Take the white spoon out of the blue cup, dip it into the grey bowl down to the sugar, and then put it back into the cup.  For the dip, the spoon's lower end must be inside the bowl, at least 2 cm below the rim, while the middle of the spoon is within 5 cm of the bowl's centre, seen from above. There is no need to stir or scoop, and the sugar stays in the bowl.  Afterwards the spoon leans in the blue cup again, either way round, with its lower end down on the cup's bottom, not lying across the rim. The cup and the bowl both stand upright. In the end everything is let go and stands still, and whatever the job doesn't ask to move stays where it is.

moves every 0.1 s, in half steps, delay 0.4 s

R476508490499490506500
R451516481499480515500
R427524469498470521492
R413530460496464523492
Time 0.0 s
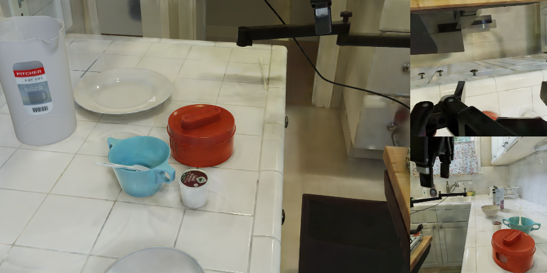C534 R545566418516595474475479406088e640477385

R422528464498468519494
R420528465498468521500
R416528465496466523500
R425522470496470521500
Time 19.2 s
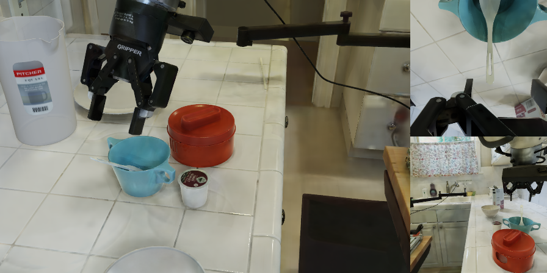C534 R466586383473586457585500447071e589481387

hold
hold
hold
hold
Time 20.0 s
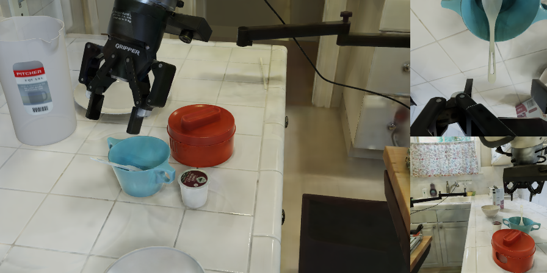C534 R465586383473586457585500447071e589481387

hold
hold
hold
hold
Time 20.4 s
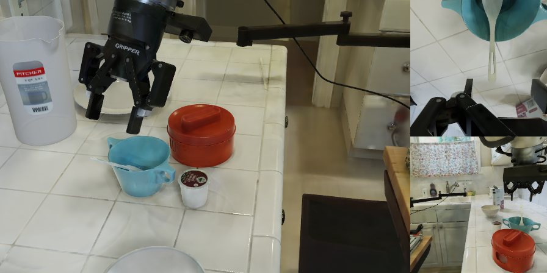C534 R465586383473586457585500447071e589481387

done
